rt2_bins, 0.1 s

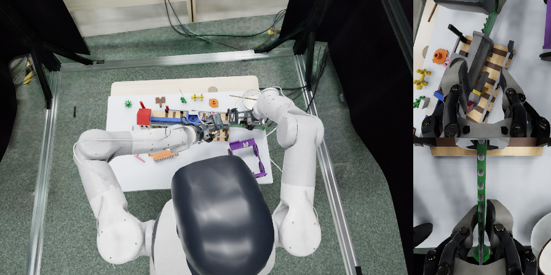R 484 -199 35, -2 31 -95, 99 -10 -6, 9. L 449 -51 108, 39 -67 -63, -92 -29 -27, 43. Camera 9 16 1235, 33 -2 -94, -5 -100 0

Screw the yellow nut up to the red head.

0 128 130 128 128 128 128 255 128 128 128 128 128 128 167
